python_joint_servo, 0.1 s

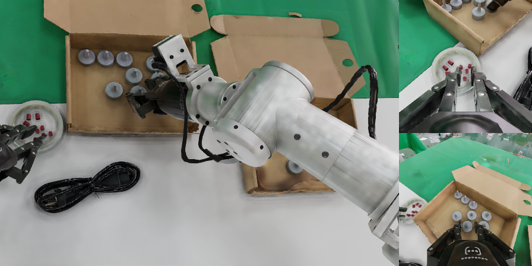R joints 51 0 -151 52 21 -45 107, 484 62 27, 42 26 -87, 54 -84 0, 39. L joints -23 -42 114 -50 -116 45 13, 399 256 34, 49 -51 -71, -72 -69 0, 17. Camera 141 210 865, 28 -28 -92, -11 -96 26
right.servo_j([0.897, -0.007, -2.633, 0.910, 0.373, -0.779, 1.873])
right.gripper.move(0.039)
left.servo_j([-0.405, -0.738, 1.988, -0.875, -2.026, 0.783, 0.222])
left.gripper.move(0.017)

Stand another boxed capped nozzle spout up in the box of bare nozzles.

right.servo_j([0.897, 0.058, -2.623, 1.095, 0.372, -0.901, 1.905])
left.servo_j([-0.357, -0.795, 1.981, -0.974, -2.029, 0.762, 0.162])
left.gripper.move(0.018)
